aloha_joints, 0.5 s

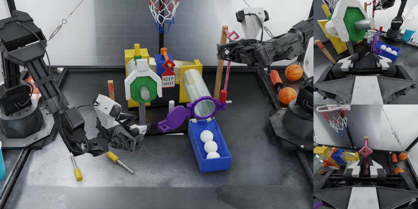R joints 23 -21 43 -67 94 116, 109 -219 267, 92 16 -36, 17 -99 -1, 15. L joints -44 24 28 81 82 -140, -93 64 130, 74 -65 -20, -66 -75 -1, 50. Camera -830 7 729, 81 1 -59, 1 -100 0
[-0.761, 0.415, 0.485, 1.413, 1.424, -2.440, 0.64, 0.395, -0.366, 0.751, -1.163, 1.633, 2.028, 0.19]

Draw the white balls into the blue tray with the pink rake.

[-0.761, 0.415, 0.485, 1.413, 1.424, -2.440, 0.65, 0.271, -0.357, 0.782, -1.218, 1.532, 2.010, 0.00]
